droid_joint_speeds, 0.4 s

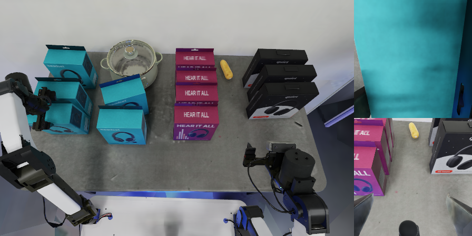R joints 6 41 69 -63 3 2, 214 -294 316, 79 2 -61, 3 -100 0, 88. L joints 29 108 106 -78 6 -64, 359 473 179, 17 -2 -99, 98 4 17, 79. Camera -9 -2 945, 44 -2 -90, 3 -100 4

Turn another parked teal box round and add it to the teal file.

[0.00, 0.00, 0.00, 0.00, 0.00, 0.00, 0.00, 0.00, -0.01, -0.03, 0.01, 0.00, 0.01, 0.56]
